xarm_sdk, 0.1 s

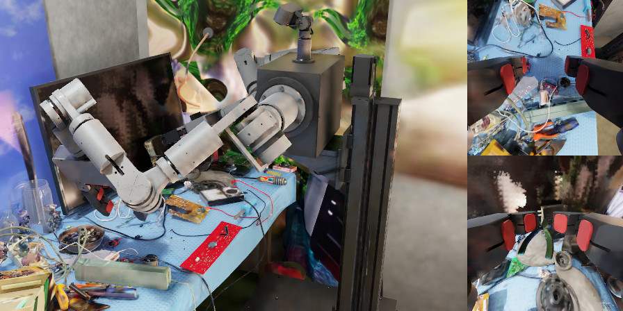R 578 -219 190, 86 -20 -47, -22 -98 0, 9. L 431 339 151, -3 -57 -82, -100 1 2, 106. Camera -420 1593 866, 35 -87 -34, -93 -37 0
right.set_servo_cartesian([578.3, -218.7, 189.7, 179.6, -62.1, -12.5])
right.set_gripper_position(70)
left.set_servo_cartesian([431.4, 338.8, 151.4, 178.4, -35.1, -89.8])
left.set_gripper_position(848)

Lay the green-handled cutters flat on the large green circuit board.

right.set_servo_cartesian([575.7, -232.4, 189.0, 179.5, -62.0, -14.8])
right.set_gripper_position(3)
left.set_servo_cartesian([431.4, 338.8, 151.4, 178.5, -35.1, -89.9])
